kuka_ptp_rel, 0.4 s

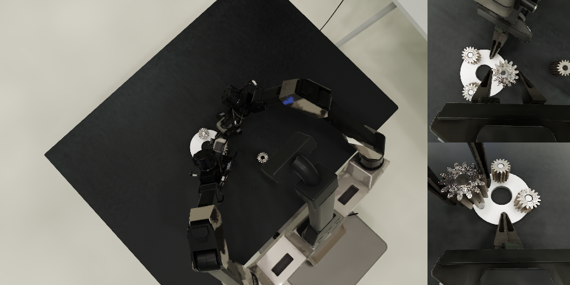R joints 30 123 -102 12 33 -56, 416 35 18, -1 82 -57, 100 1 0, 0. L joints -37 96 -62 -6 -8 29, 368 63 71, 34 -58 -74, -86 -50 1, 50. Camera 284 153 1145, 11 -8 -99, -69 -72 -2

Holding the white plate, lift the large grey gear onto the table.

L: PTP_REL {A1 0.24, A2 0.00, A3 0.22, A4 -0.45, A5 -0.47, A6 0.37}
L: GRIP(9.1)
